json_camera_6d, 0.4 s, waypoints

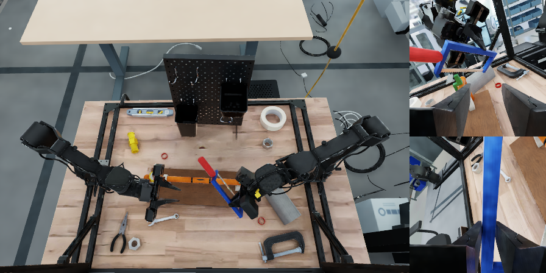R 92 221 801, -75 54 38, 20 -36 91, 13. L -94 197 814, 99 15 -2, -15 98 -10, 31. Camera 1029, -3 -45 -89
{"right": {"position": [0.092, 0.221, 0.801], "rotation": [-0.628, -0.760, -0.166, 0.198, -0.362, 0.911], "gripper": 0.013}, "left": {"position": [-0.094, 0.197, 0.814], "rotation": [-0.006, -0.100, -0.995, -0.149, 0.984, -0.098], "gripper": 0.031}}

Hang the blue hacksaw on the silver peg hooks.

{"right": {"position": [0.069, 0.197, 0.782], "rotation": [-0.629, -0.760, -0.165, 0.198, -0.361, 0.911], "gripper": 0.000}, "left": {"position": [-0.077, 0.174, 0.790], "rotation": [-0.095, -0.509, -0.855, -0.086, 0.860, -0.503], "gripper": 0.032}}
